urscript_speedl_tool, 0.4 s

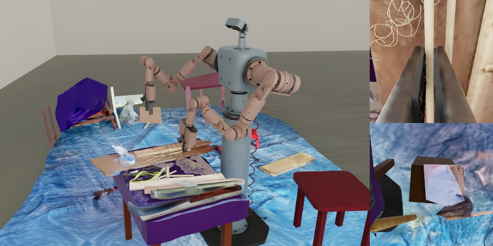R -239 696 2147, -4 100 -2, -35 0 94, 82. L -2 846 1846, -14 96 24, -45 -28 85, 4. Camera 882, 0 34 94, 100 0 0

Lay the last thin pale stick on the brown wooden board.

speedl(in_tool([0.000, 0.000, 0.000, 0.00, 0.00, 0.00]), a=5) # right
rq_move(1) # right
speedl(in_tool([0.000, 0.000, 0.000, 0.00, 0.00, 0.00]), a=5) # left
rq_move(197) # left
